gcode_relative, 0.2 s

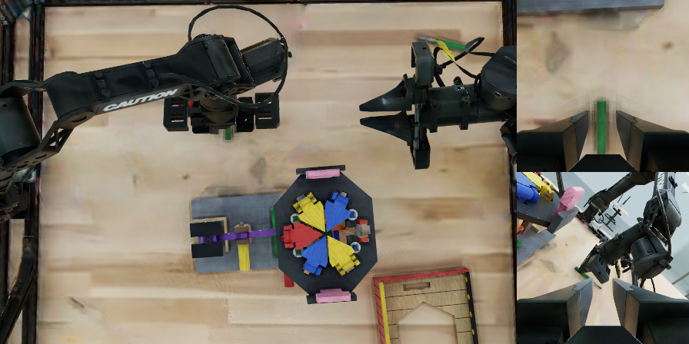R 124 -142 163, -6 99 -16, 74 15 65, 19. L 122 80 23, -25 0 -97, -2 100 0, 29. Camera 3 -4 870, 5 3 -100, 0 -100 -3

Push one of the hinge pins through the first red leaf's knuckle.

T1 G91 G1 X0.0 Y0.0 Z0.0 A0.0 B0.0 C0.0 S19.5
T2 G91 G1 X-0.9 Y0.4 Z-3.9 A0.0 B0.0 C0.0 S28.2
